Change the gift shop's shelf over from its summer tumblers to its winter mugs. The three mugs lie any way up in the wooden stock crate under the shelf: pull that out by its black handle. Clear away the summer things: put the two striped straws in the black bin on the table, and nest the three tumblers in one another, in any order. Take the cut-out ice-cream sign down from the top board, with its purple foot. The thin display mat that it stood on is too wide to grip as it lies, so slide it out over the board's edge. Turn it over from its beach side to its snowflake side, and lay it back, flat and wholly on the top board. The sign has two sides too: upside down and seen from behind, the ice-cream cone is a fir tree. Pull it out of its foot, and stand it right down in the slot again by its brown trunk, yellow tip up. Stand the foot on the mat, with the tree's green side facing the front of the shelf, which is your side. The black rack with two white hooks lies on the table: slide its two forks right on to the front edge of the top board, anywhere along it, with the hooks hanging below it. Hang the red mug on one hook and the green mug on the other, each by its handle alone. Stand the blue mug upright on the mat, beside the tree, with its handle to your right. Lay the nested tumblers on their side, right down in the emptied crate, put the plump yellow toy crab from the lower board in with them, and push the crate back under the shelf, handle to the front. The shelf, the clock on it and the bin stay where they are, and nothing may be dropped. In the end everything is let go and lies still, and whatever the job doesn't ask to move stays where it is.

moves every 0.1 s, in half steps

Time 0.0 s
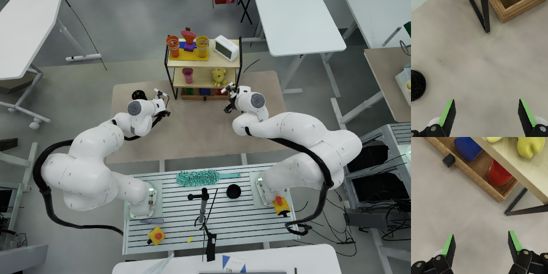C569 R535770410475585547571482569082e600659295 L429774399513587547590509458081e395659277

L514478505504502502500
L527458509508506505500
L549422517511508507500
L557404518511510507500
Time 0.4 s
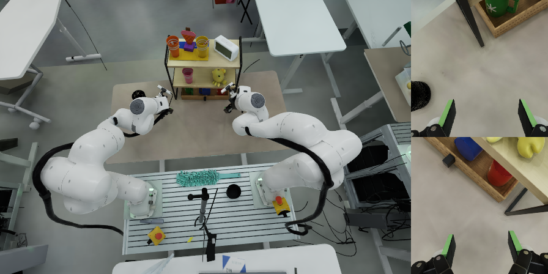C569 R535770410475585547571482569082e600659295 L436763402513585552588514454081e396659273

L564394522511510507460
L562398522511510509460
L562402524511510509460
L562400524511508507467
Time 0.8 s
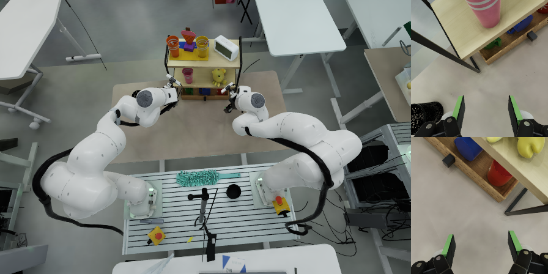C569 R535770410475585547571482569082e600659295 L450741407513580558583523449054e397660268

L562400524511508507476
L564400524513508509486
L564400526511508509495
L563400530511510507500
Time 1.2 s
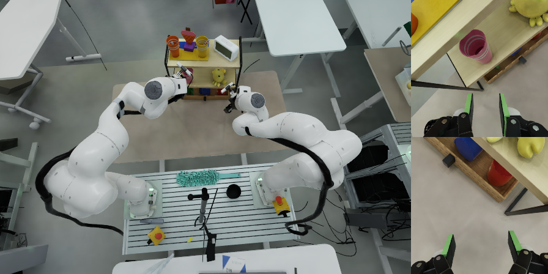C569 R535770410475585547571482569082e599659294 L463720412513575564578532446035e400660268

R493480491506508497500 L563400532511510507500
R484460482515516495500 L565402530511510507500
R463424468525524492500 L568402529511508509500
R451406463527528493500 L567402531511508507500
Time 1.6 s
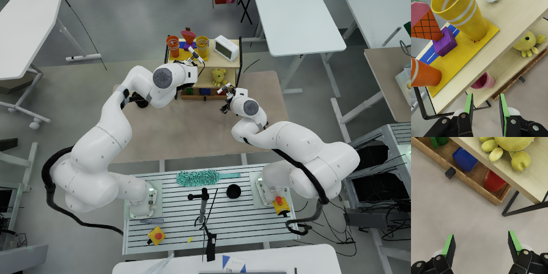C569 R529760406483579559578473557082e594661281 L477699417515570570572541443035e402660275

R434398473528526497500 L567402533511508507500
R425404487528524501500 L567404535513510507500
R415420508525520507500 L568404541513510509500
R408428519525518508500 L570408543513510509500
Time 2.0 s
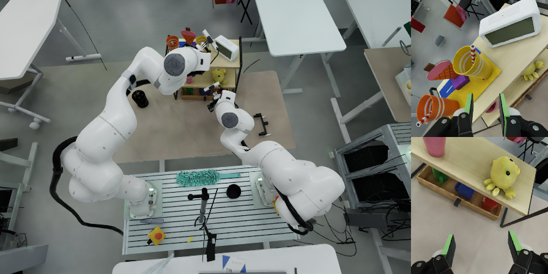C569 R512740403492565575586467538082e581669264 L491680424517564575565550443035e406660285

R398436532525516514500 L556436542509508507500
R397446542524514518500 L539464536508506505500
R394460554524512522500 L516490520504504502500
R395470564521510528500 L505494507
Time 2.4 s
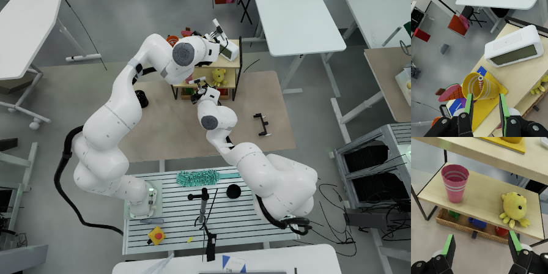C569 R491730412490550586594475525082e563677265 L498673430518561577561554442035e409662295

R398484574521510534500 L500496498
R400492581520508538500
R429502567515506532500
R453508550510504525500
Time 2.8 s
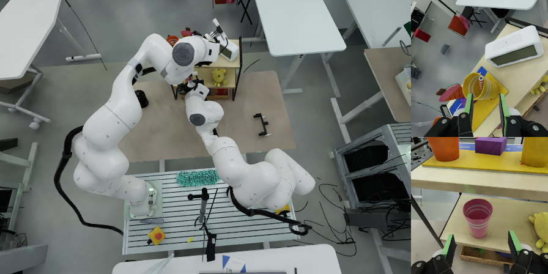C569 R475729425485537592598494518082e543687273 L498673430518561577561554442035e409662295

R482500518503500514500
R491500505
R498500498
hold
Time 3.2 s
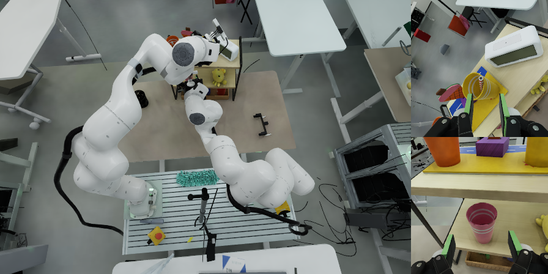C569 R473729428483535592598500518082e541689275 L498673430518561577561554442035e409662295

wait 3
L501510514
L503518528500498500500
L507526547
L511524553504498500500
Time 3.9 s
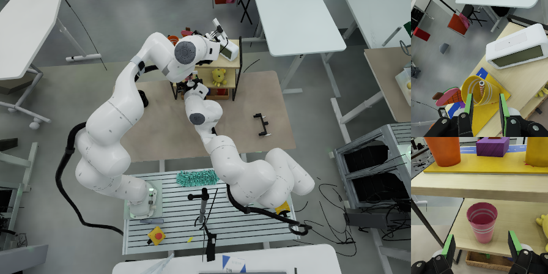C569 R473729428483535592598500518082e541689275 L498677436518561577561554443035e410663300

L510520543
L507516535
R498508518 L503510526
R495514536 L504508524
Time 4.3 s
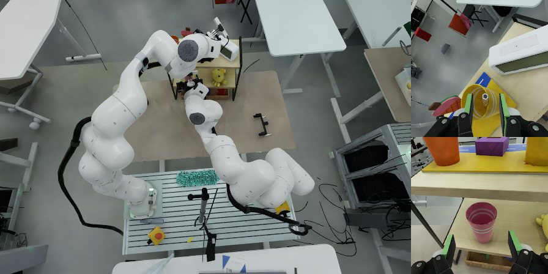C569 R473730429483536592598500518082e540690277 L499681442517561578561555443035e411666306

R489520555 L505504513502498500464
R486520561 L504498504502498500464
R487518551 L500496500500498500467
R488516543 L498498502500500500477
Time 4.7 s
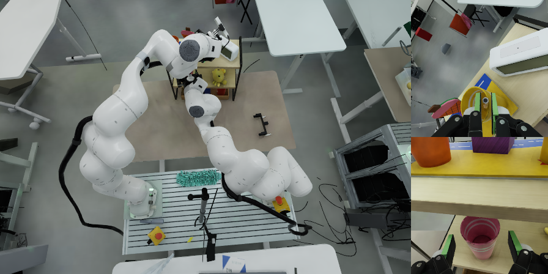C569 R471734440483536592598500518082e536691286 L500681443517560578562555444010e411666307

R489510529 L500500504500500500486
R492510523 L502500502500500500492
R495504512502500500460 L500500502500500498492
R497502506502500500460 L500500502500500498492
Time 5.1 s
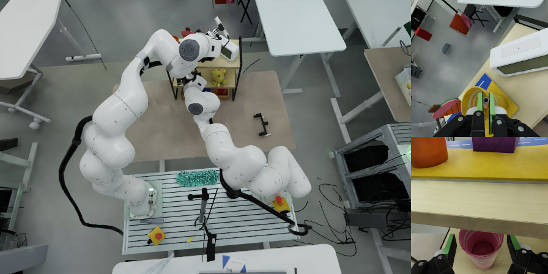C569 R470735444483536592598500518074e534693290 L500681443517560578562555444007e411666307

R498500502502500500460 L506474497
R498500502502500500460 L511446491
R498500502502500500460 L517412486
R500500502502500500460 L520402484
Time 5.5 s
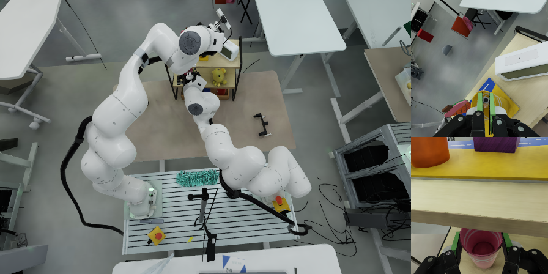C569 R470735444483535592598500518063e534693289 L502668441517560578562555444007e412667307

R504484480500500500460 L474422475492492499492
R506470458 L427448465488484497492
R511464413 L385486459486480495492
R515470385 L376510458487482493492
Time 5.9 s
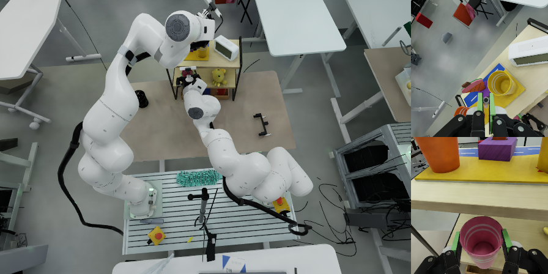C569 R471730433482535592598500519063e539690280 L486659434510566575570549448007e410664301

R517458385500498500490 L371540465487482493492
R521438404500496500490 L374540470489482491492
R530408443500490500490 L380552470491482491492
R536394461498484500490 L382556474491482491492
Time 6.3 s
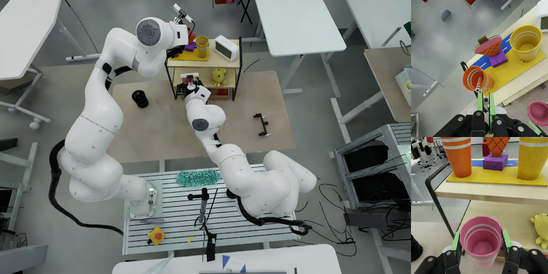C569 R475714415478534591597501524063e552683265 L460668429504571570580540455007e403660284

R540384484498482498490 L383566481491482491492
R539386492498484498490 L387568483491482491492
R535388511498484498490 L393574486491482491492
R534390525498484498490 L395578488491482489492
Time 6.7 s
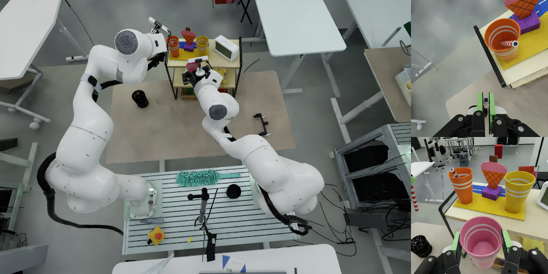C569 R481693414469534589594500533063e569671268 L438680426499576565587533463007e400659274

R531398553498484498490 L398584492493482489492
R528402565498484498490 L400586496493482489492
R520414578498482498490 L404592497493482489492
R519420590498482500490 L407592501493482487492
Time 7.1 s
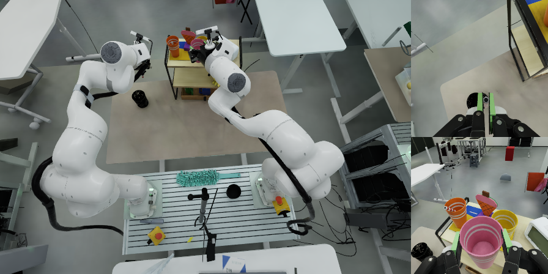C569 R489670430458534584589500545063e584661287 L414701425496580559594523475007e398659270

R514436602498482500490 L411596503493482487492
R512442606498482498490 L415600506493482487492
R506472581498484498490 L421604510493482487492
R500494558500486500490 L424606513495482485492
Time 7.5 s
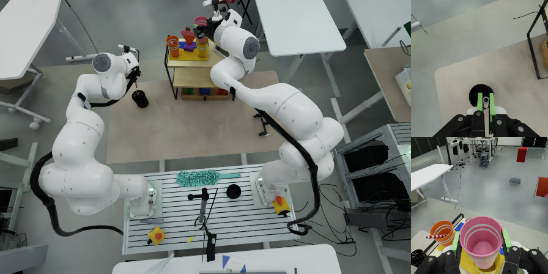C569 R492661448450535579585500553063e589660306 L398720426496584554598514486007e396659273

R496508520500492500490 L430608515495482485492
R497502506 L432610517493482485492
L454588516495486487492
L473560513497490490492
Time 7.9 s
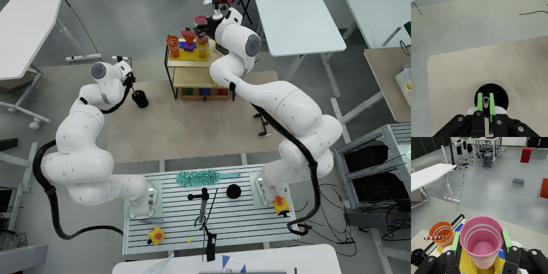C569 R492662451447535577583500556063e589660309 L384742429498587550600503498007e394659284

L494520503499494494492
L498504500
L502496500
hold
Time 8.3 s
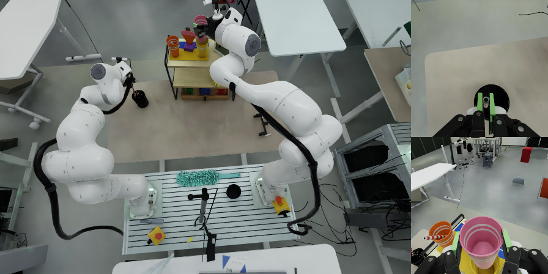C569 R492662451447535577583500556063e589660309 L384745430499587549600501501007e394660285

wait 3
R500524500 L500526498
R498548500 L500552500
R498564500 L500586504
R500562500 L499602506
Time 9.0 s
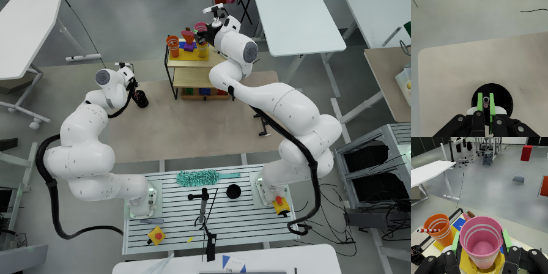C569 R491671451447536577583500556063e589660309 L384757429499587549600501501007e394660290

R502554500 L500586504
R500550500 L500562504
R500534500 L500528504
R500520502 L500518502
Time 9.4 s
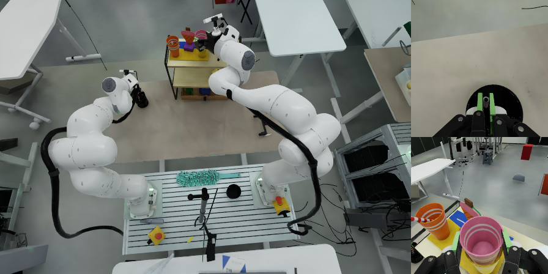C569 R491680451447535577583500556063e588660310 L384769429499587549600501501007e394661296

R500504502 L498506502
L500502502
R500500500500500500518 L500500504502502502528
R500500500500500500518 L500500504502502502528
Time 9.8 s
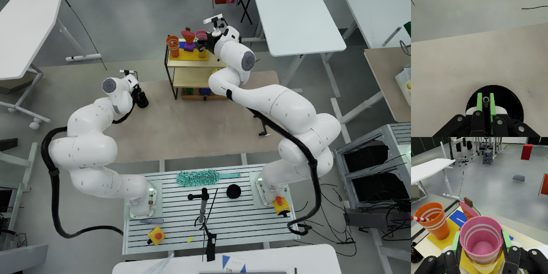C569 R491681451447535577583500556063e588660310 L384769429499587549600501501008e394662297

R500500500500500500518 L498502502500500500527
R500500500500500500511 L498502502500500500518
R500518500 L500472502500500500509
R500536500 L502444502
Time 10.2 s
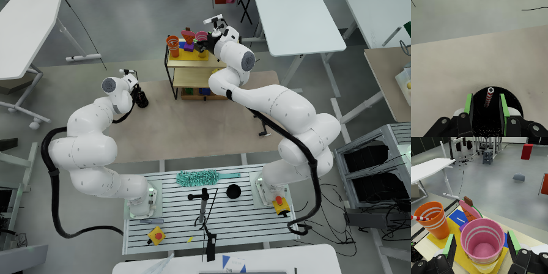C569 R491681451447536577583500556080e588660310 L384768430499587550600501501036e394661297

R500546500 L523404494504506504500
R500540500 L543384490509510507500
R500520500502500500460 L567382488511512507500
R502506500502500500460 L572392487509512507500
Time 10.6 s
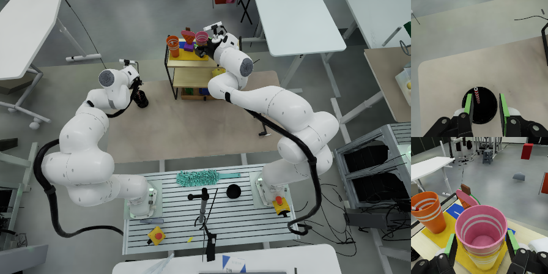C569 R491689451447535577583500556072e588661312 L394743429499583556600506493035e395659282

R500498500500500500460 L575398491509510509500
R500500500500500500460 L579396492509510509500
R500500500500500500460 L579396492509510507500
R500500500500500500460 L577396491509510507500
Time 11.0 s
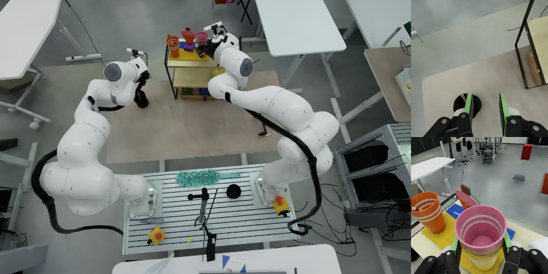C569 R491689451447535577583500556063e588661312 L411721427500578562598512485035e397659272

R500500500500500500460 L579398494509510509500
L583400494509510509500
L583400496511510507500
L581402496511510507500
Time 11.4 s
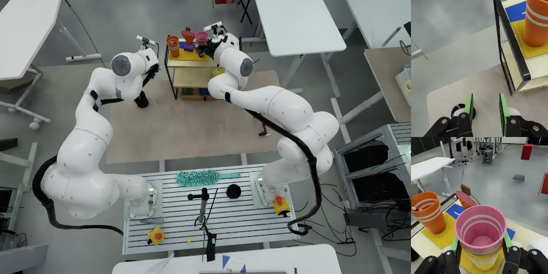C569 R491689451447535577583500556063e588661312 L429699426502572569596518478035e399660269

L585402498509510509500
L587400498509510509500
L590402507509510509500
L589408511511512507500
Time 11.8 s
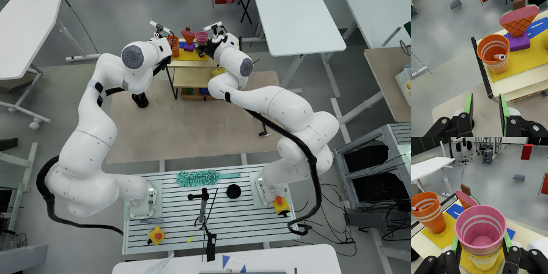C569 R491689451447535577583500556063e588661312 L448678426504567574592526472035e401660271

L570438519509510507500
L546466525508506505500
L516494520
L505496509
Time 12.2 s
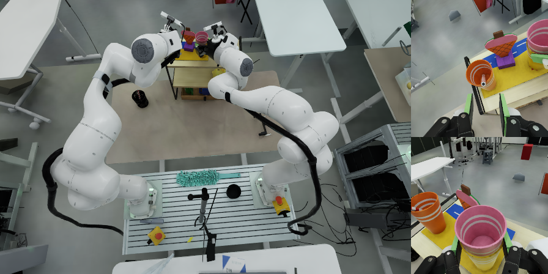C569 R491689451447535577583500556063e588661312 L457672430506564577591529469035e402659277

L496498500
hold
hold
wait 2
L500516518
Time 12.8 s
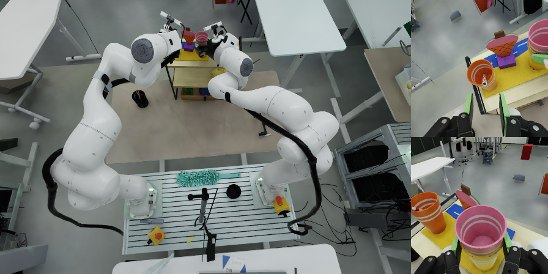C569 R491689451447535577583500556063e588661312 L456672430505564577591529469035e402659277

L502532540
L505540555
L505536553
L501518530
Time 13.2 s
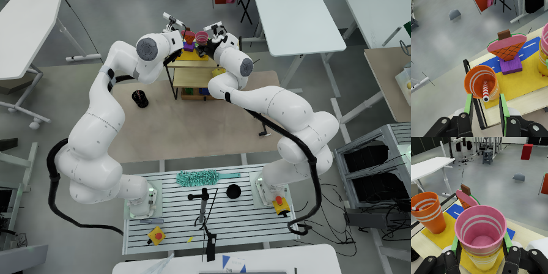C569 R491689451447535577583500556063e588661312 L456680439505564577591529470035e403660284

L502510518
L503502510500500500464
L503500506500500500464
L502498504500500500467
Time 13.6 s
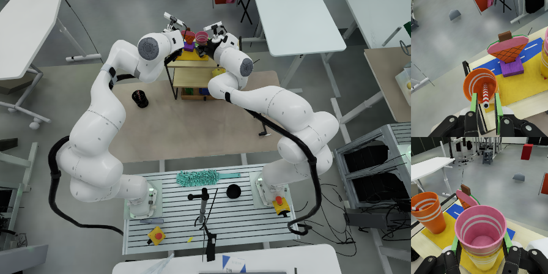C569 R491689451447535577583500556063e588661312 L457681440505564577591530470018e403660286

L500498502500500500477
L500500502500500500486
L500500500500500500492
L500500500500500500492
L500502500500500500492
L503474494
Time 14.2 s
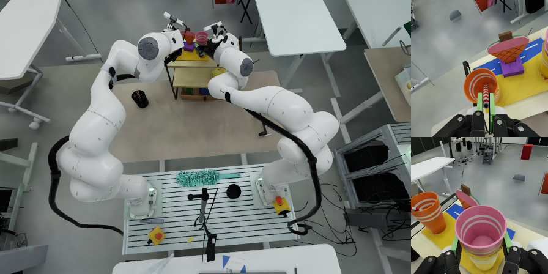C569 R491689451447535577583500556063e588661312 L457680440505564577591530470007e403660286

L503448488
L504414478
L503404472
L489398467492500497492
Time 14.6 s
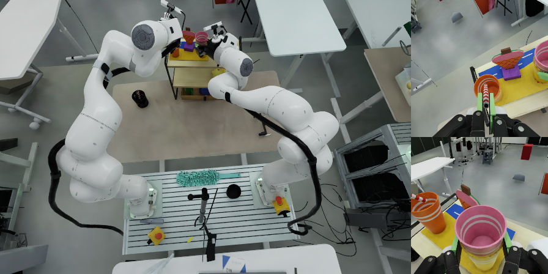C569 R491689451447535577583500556063e588661312 L457663436504564577591529470007e403660285

L473398463486496497492
L433460469484496496492
L402526476484494494492
L393586486485494492492
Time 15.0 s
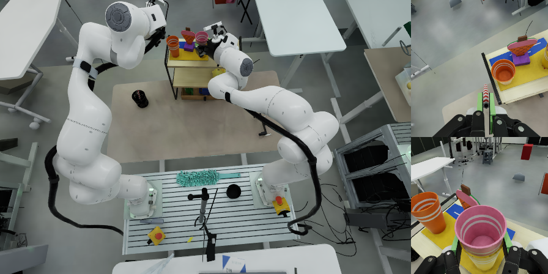C569 R491689451447535577583500556063e588661312 L441659431503572569593523472007e401660283

L405590483488496495492
R500478498 L423596482488496495492
R500456498 L421602486489494493492
R486420499498492500490 L425606489489494493492
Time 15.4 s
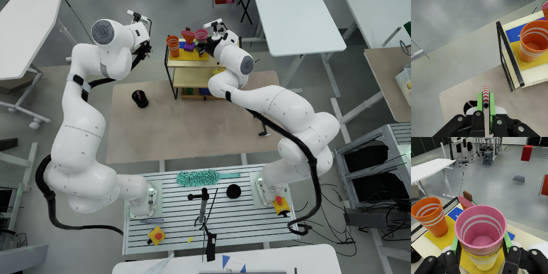C569 R491683451447535577582500557063e588661312 L423679428502578562595517475007e399659274

R470406499498482500490 L431606489489496493492
R440406500498478500490 L433610489489496493492
R423420503500480500490 L433610489489496493492
R411440509500488500490 L439610488489494493492
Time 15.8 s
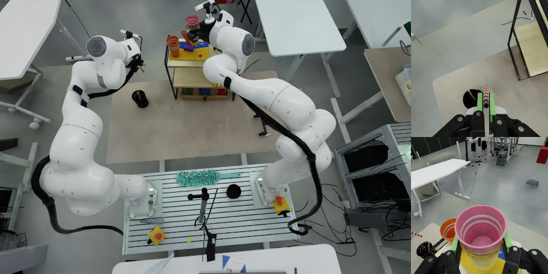C569 R479666451437535569574500567063e586662316 L409703426503584554597511478007e397659273

R403444507500490502490 L441612488489494493492
R397462504 L443614490489494493492
R395478506 L444616495489494493492
R421504506500502500490 L448616495489496493492
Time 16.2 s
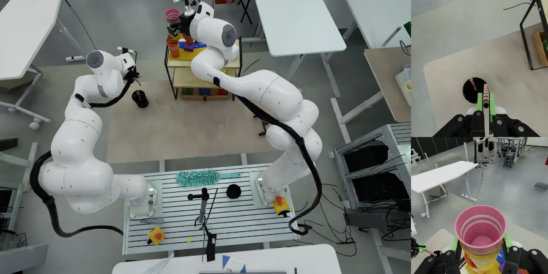C569 R458661451435535567572500570063e579667327 L396727423504589546598505482007e395659275

R451514507500504500490 L450616493489496491492
R489508505 L464590495493496493492
R496496500 L478562498494496495492
R500494500 L496522500
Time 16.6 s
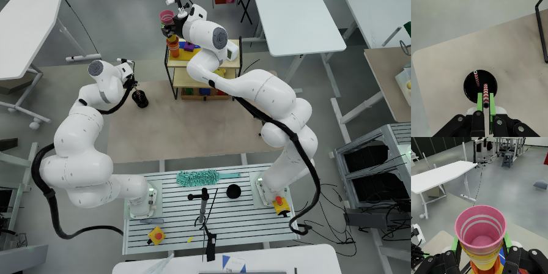C569 R454662451436535568573500568063e575669330 L390744422506591541599500485007e394659281

R502496500 L498504500
L500496502
hold
hold
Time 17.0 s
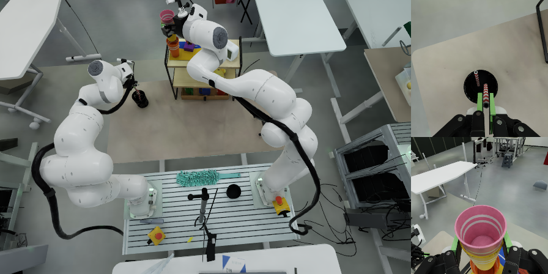C569 R454662452436535568573500568063e575669330 L390744423506591541599500485007e394659281

hold
hold
hold
hold
R500524500 L500526498
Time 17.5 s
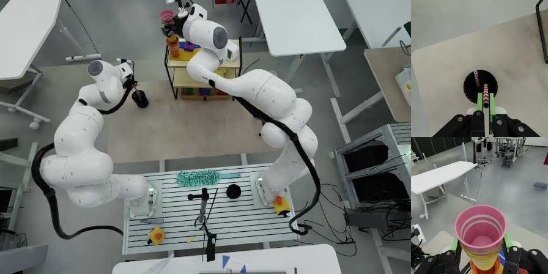C569 R454662451436535568573500568063e576669330 L390745422507591540599500485007e394659282

R500548500 L500552498
R500566500 L500588502
R502562500 L501602506
R504554500 L501586506
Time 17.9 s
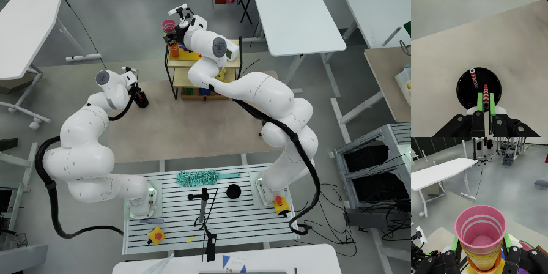C569 R454675452436536568573500569063e576669330 L390762422507591540599499485007e394660288

R502548498 L499560506
R502534498 L500528502
R500520498 L500518500
R500504500 L502506502
